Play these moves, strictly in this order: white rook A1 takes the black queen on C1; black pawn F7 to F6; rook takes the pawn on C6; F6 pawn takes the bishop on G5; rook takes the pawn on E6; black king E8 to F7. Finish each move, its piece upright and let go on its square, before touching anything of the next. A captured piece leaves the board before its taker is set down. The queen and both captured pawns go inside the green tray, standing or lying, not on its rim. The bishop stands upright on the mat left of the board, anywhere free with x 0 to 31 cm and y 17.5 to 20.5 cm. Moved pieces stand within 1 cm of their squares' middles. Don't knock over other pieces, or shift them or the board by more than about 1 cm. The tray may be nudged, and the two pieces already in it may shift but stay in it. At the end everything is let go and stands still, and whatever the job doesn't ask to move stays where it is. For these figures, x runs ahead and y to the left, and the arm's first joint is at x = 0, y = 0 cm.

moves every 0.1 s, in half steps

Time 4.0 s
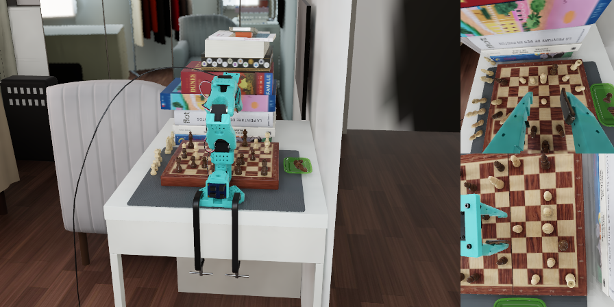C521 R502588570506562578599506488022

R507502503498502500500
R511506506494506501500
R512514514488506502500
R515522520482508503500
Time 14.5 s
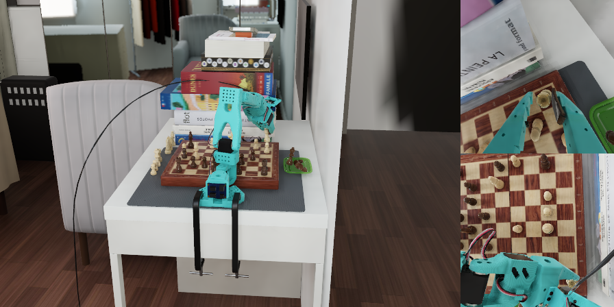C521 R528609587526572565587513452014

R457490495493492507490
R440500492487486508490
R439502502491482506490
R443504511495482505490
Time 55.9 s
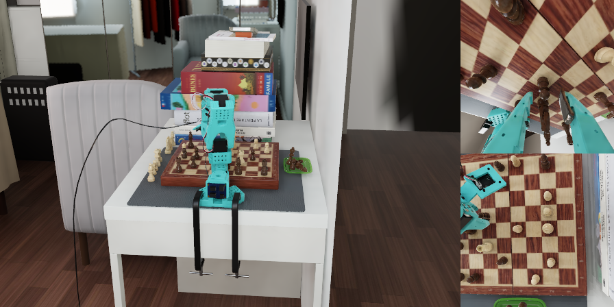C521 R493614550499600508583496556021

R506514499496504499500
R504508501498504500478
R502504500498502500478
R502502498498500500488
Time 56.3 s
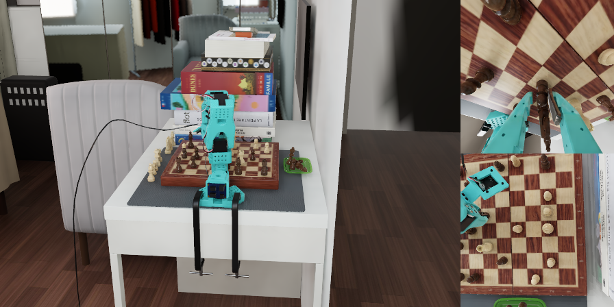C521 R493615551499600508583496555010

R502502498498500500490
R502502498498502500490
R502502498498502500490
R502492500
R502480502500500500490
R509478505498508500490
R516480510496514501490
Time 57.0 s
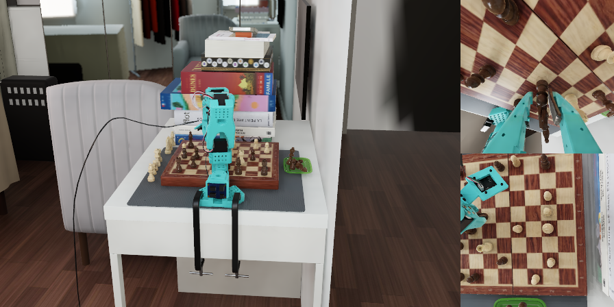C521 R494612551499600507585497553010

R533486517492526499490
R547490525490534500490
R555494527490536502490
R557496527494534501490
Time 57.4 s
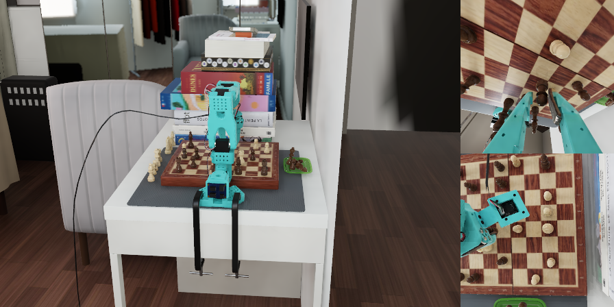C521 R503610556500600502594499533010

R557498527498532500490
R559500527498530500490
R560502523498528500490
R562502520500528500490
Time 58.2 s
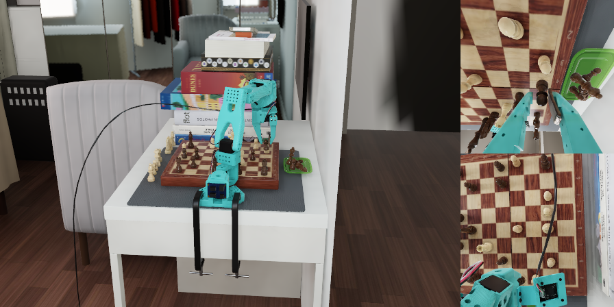C521 R528611565503600507600497496010

R562508506506520497490
R560508506507518495490
R560508506511516492490
R560508506513516490490
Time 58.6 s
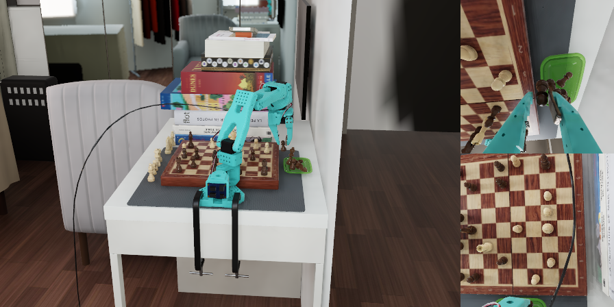C521 R540612567508599512598494483010

R553508503511514492490
R545508503509510492490
R535510500507508493490
R528514499505506495490
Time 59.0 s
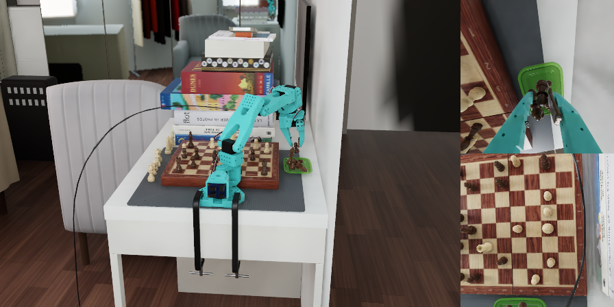C521 R547614567514597517597490476010

R512508500
R498502502
R498498502
hold
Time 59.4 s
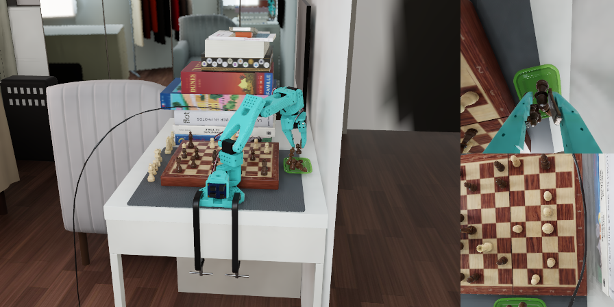C521 R549615567515597518596489475010

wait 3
R500500502
hold
R498506500
R498512498
R495514497
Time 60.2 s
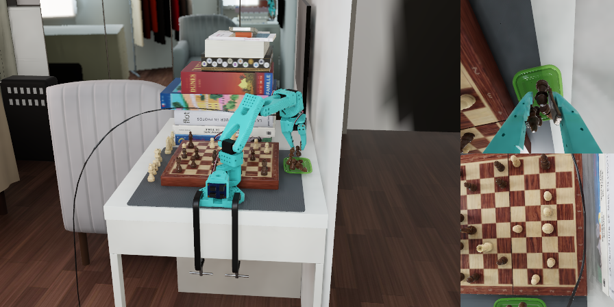C521 R548616567516597518596489475010

R497512496
R497514496
R498514498
R500510500
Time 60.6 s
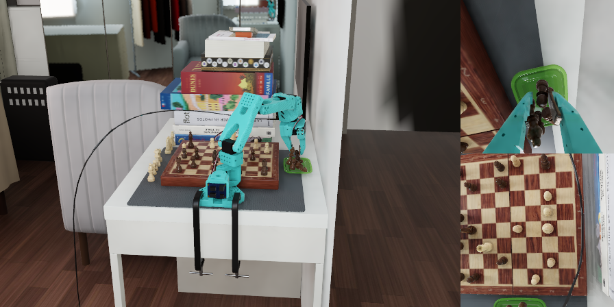C521 R548619567516597518596489475010

R502506500
R500504500502500498514
R500502500500500500512
R500500500500500500510
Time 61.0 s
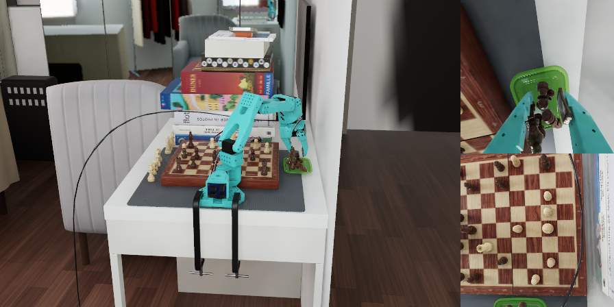C521 R548620567516597519596489475020

hold
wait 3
R496492501
R494482501498498502500
R494478499496498503500
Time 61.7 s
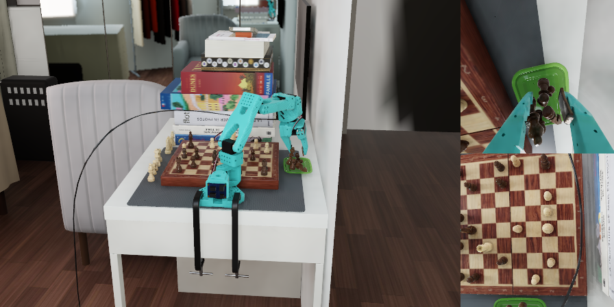C521 R547618566515597518596490475021

R496476499496498503500
R483476495495500507500
R471476495495504507500
R454472491495504509500
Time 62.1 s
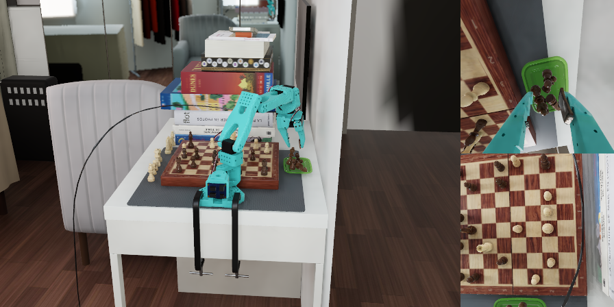C521 R544613566512598516596492474021

R443466489495504509500
R436476480492506511500
R435484474490508512500
R434490468486506512500
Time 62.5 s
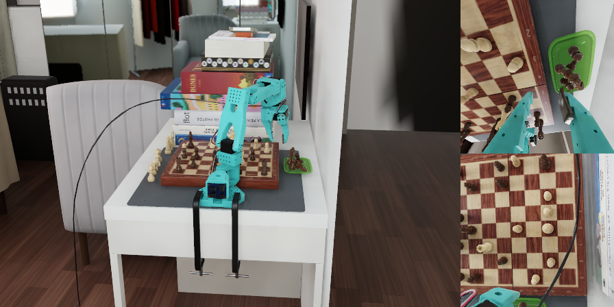C521 R532609561505599509595498469021

R436492466486506510500
R435492464487506508500
R433492462487504508500
R435494460489500506500
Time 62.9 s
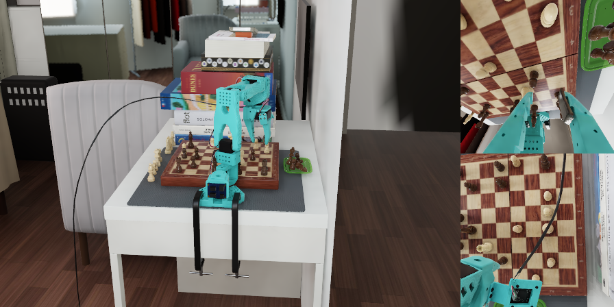C521 R520607555500600502593501464021

R437496460490498504500
R450498470
R462504480500496500500
R476506488
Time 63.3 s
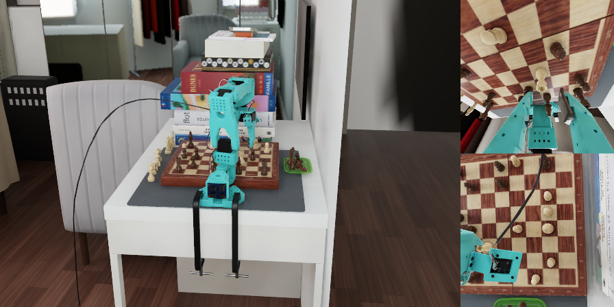C521 R509607548498600497594501465021

R487508494
R496506499
R500502498
hold
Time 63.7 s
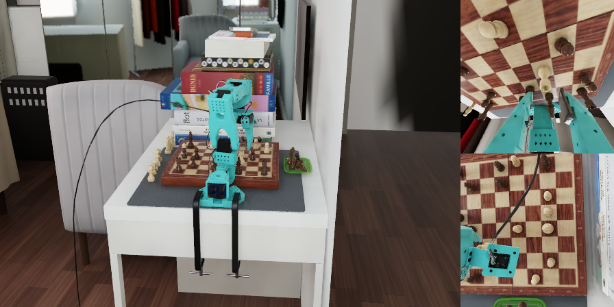C521 R508608548498600497594501466021

hold
hold
hold
R500506500
R498512500500498500500
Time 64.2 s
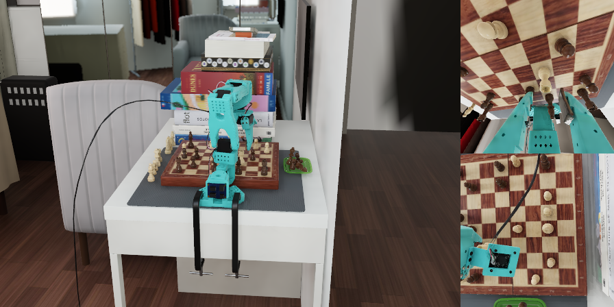C521 R508609548498600497594501466021

R498520498
R498526498
R501520496498502500500
R505514495496504501500
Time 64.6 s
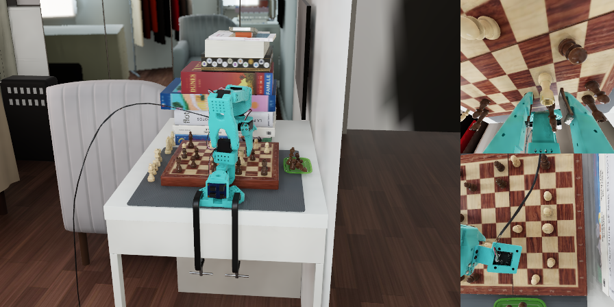C521 R508613548498600498594501466021

R504508497498504500479
R502504498498502500479
R502502498498500500487
R502502498498500500487
R500502498498502500487
R500492500
R502482502502502500490
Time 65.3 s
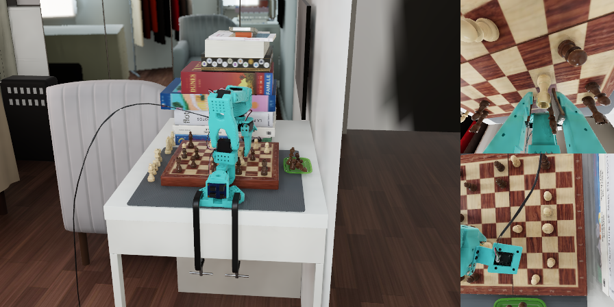C521 R508613548498600497594501465013

R494480501500494500490
R487480504500488500490
R475484506500480500490
R463488508498470500490
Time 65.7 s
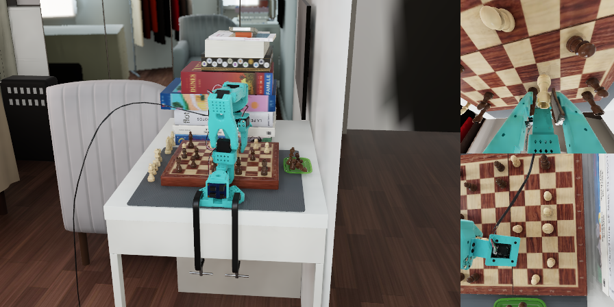C521 R505610548499600496597500474013

R455492509500462500490
R451494510502460500490
R457500507502466500490
R463504506502472500490
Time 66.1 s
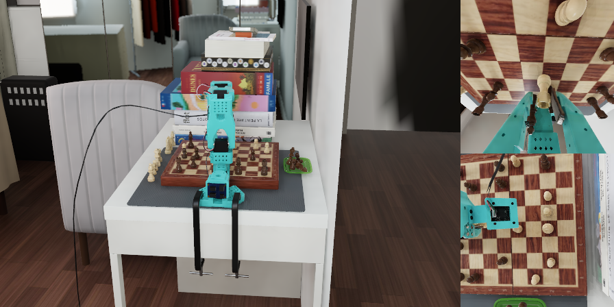C521 R496610550500600496600500498013

R472508503500478500490
R480512501498484500490
R492508499496494499490
R502502498
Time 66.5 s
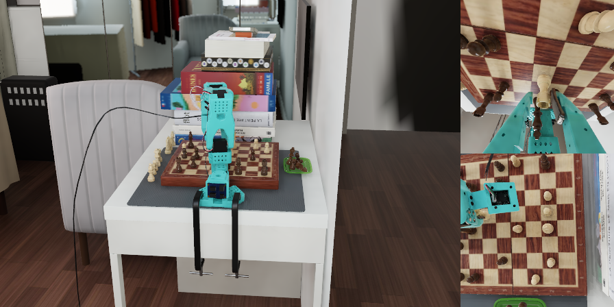C521 R493611550501600497600500507013

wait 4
R498506500
R498512500500498500490
R498514500
R500514498
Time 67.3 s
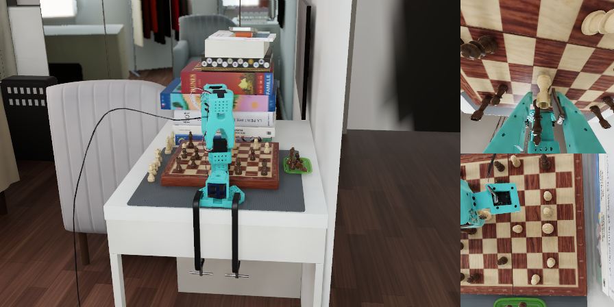C521 R493612551501600497600500507013

R500510498498500500514
R500504498498500500512
R500502500500500500510
hold
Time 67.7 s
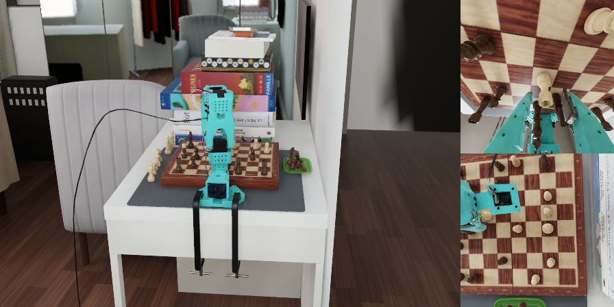C521 R493613550501600497600500507024

hold
hold
hold
R498490500500498500500
R496478503502498500500
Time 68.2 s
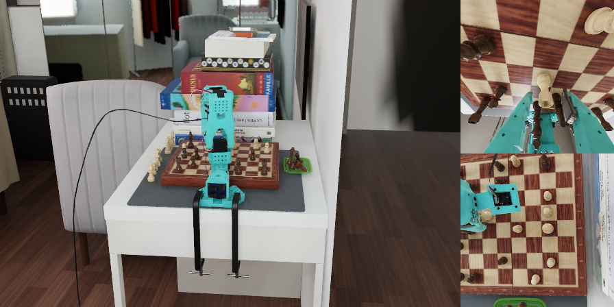C521 R493613550501600496600500507024

R498470500
R498466500504502499500
R494474487504510499500
R490482475502518500500
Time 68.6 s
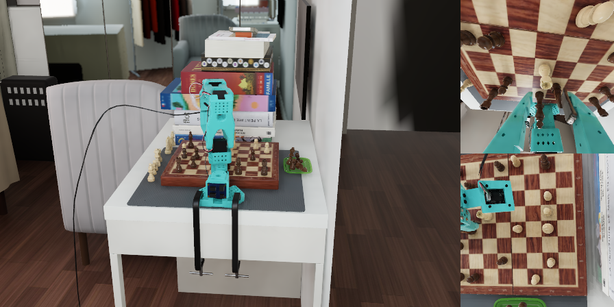C521 R492608549501600498600499502024

R486490464504524499500
R485496458506528501500
R492502461504524501500
R496506466502518500500
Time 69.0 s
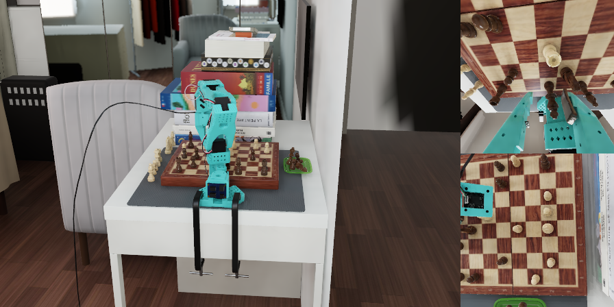C521 R490607542500600502598500483024

R496506478502512502500
R496506490504506501500
R499504496
R502500498500498500500
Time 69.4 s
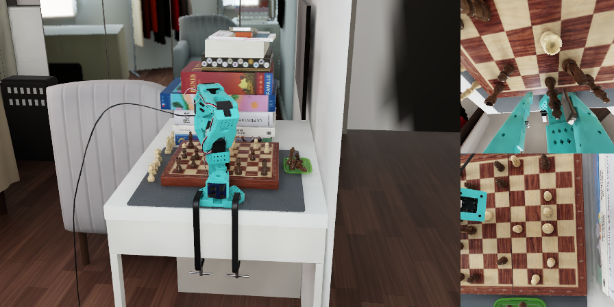C521 R490609539500600501598500478024

hold
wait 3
R504498497500514500500
R509498494500528500500
R513498496504548501500
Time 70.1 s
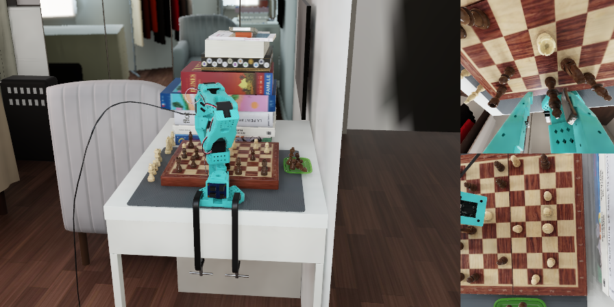C521 R491608539499600503594502466024

R519498493505564503500
R519500493503562504500
R515500491500558502500
R509504494502542502500
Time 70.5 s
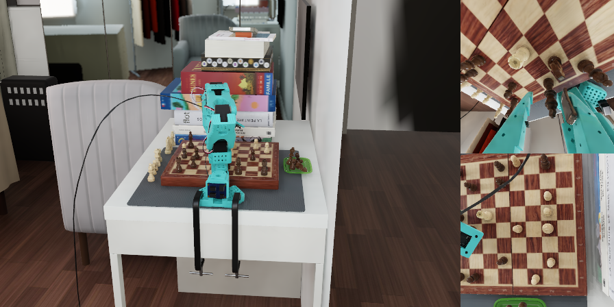C521 R494608538499600507572505431024

R506508497502528502500
R502506500502510502500
R500502502502498500500
hold
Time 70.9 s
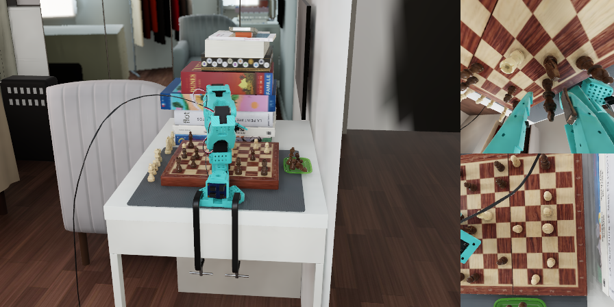C521 R494609538499600507567505426024

hold
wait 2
R497506496498496500500
R495512493494492499500
R490520487488486498500
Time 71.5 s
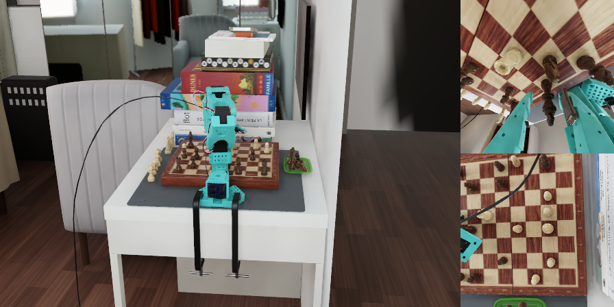C521 R494610537499600504568504427024

R489524482483482497500
R493518483488486498500
R496510488496492499500
R497504496500496500476
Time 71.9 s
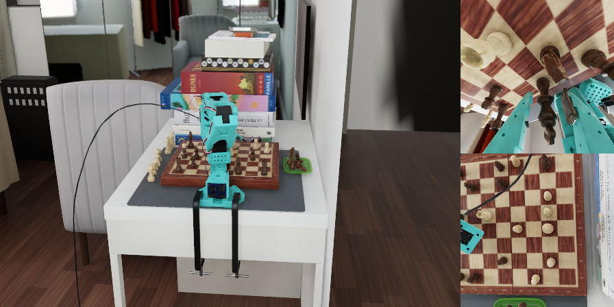C521 R493614534501600498573498432020

R498502500500498500476
R500500500500498500484
R500500500500498500484
R500500500500498500484
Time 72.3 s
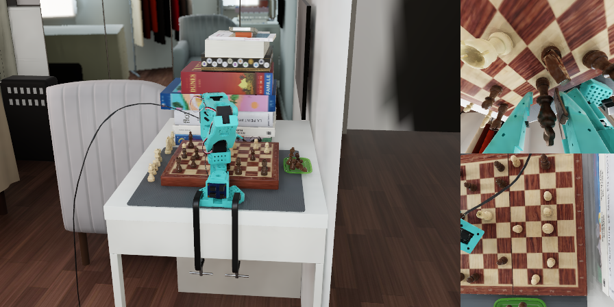C521 R493614534500600498574498432016

R498494500
R498486502496500499490
R493480509
R490478516498504498490
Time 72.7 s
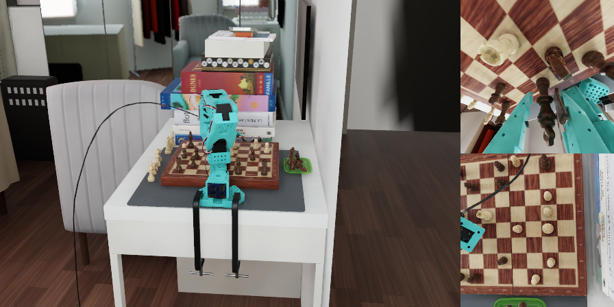C521 R492611536501600498574498433016

R480484524502506500490
R471490531502508500490
R470496529502506500490
R474500525502504500490
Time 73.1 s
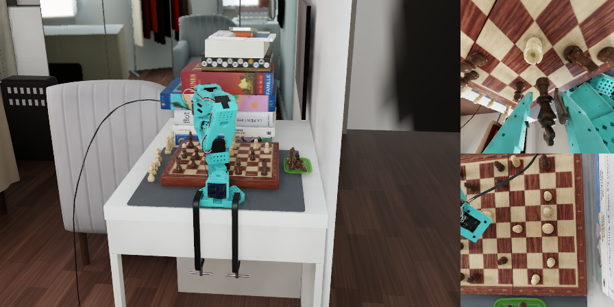C521 R487610541501600498570498429016

R478504516500504500490
R484506511
R493502507
R500498502
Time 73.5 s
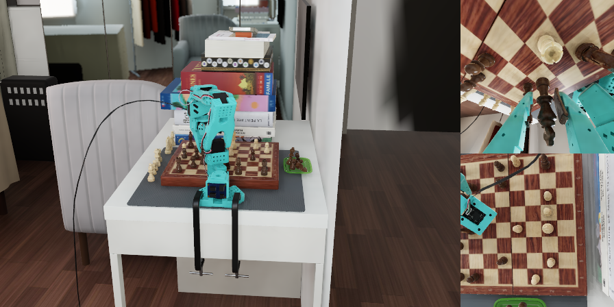C521 R485611542502600497569497427016

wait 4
R500506498498500500490
R501514494498498498490
R501516496
R501514496
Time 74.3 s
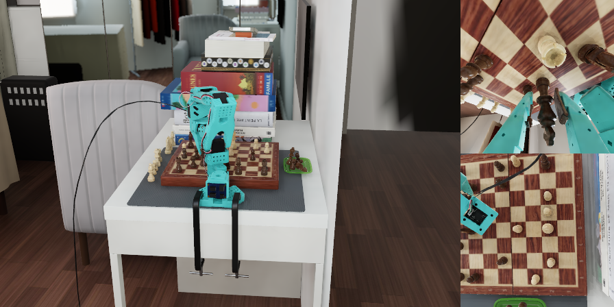C521 R485612542502600498569497427016

R500506500500500500514
R500504498500500500509
R500502498500500500507
hold
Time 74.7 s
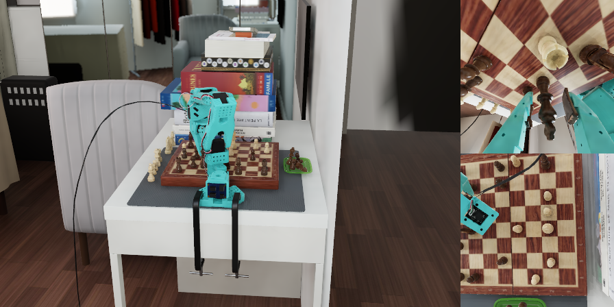C521 R485613542502600498569497427025

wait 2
R498496502
R495490509
R502474512507506503500
R508460513513512504500
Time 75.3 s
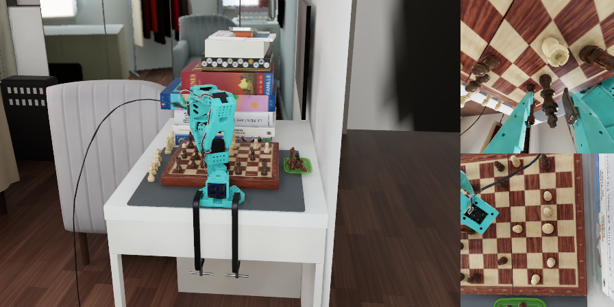C521 R485610544501600500568500427025

R510460513515506506520
R510466511515500504520
R503474508515482504514
R497478507516464501500
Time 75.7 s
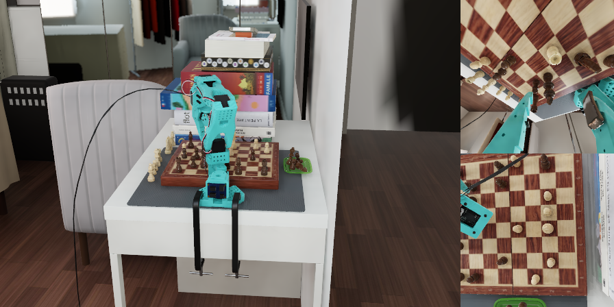C521 R486604546497599511573510432044

R495484507520452499500
R495488509522444498500
R493488507522442496500
R491488508521444494500
